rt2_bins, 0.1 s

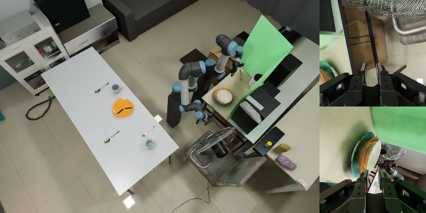R -257 -369 159, -45 82 -34, -41 14 90, 20. L -452 182 65, -19 -58 -79, 16 78 -61, 20. Camera -797 1162 2086, 35 -29 -89, -64 -77 -1

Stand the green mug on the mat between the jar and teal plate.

0 128 128 128 128 128 128 197 113 189 131 144 125 115 197
